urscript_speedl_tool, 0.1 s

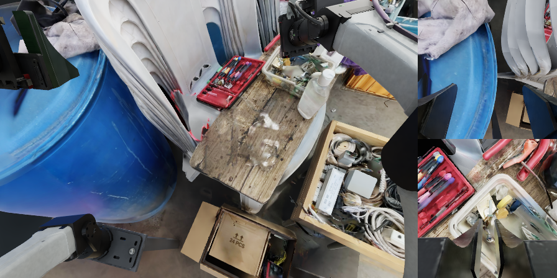R 171 452 493, -14 68 72, 98 1 19, 15. L -313 254 282, 16 57 80, 98 0 -19, 87. Camera 558, -9 89 44, 99 10 0

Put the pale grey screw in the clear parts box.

speedl(in_tool([0.007, -0.027, -0.065, 0.01, -0.02, -0.04]), a=5) # right
rq_move(209) # right
speedl(in_tool([0.000, 0.000, 0.000, 0.00, 0.00, 0.00]), a=5) # left
rq_move(0) # left
